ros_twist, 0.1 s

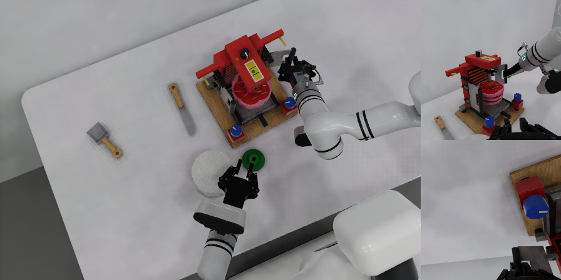R 491 -142 113, 72 -24 -65, 31 95 -1, 12. L 301 86 171, 65 -63 -42, -70 -72 0, 20. Camera 124 261 1420, 21 -10 -97, -44 -90 0

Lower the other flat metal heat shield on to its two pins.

right_twist: {linear: {x: 0.001, y: -0.003, z: -0.032}, angular: {x: 0.00, y: 0.00, z: 0.00}}
right_gripper: {position: 0.000}
left_twist: {linear: {x: 0.000, y: 0.000, z: 0.000}, angular: {x: 0.00, y: 0.00, z: 0.00}}
left_gripper: {position: 0.020}
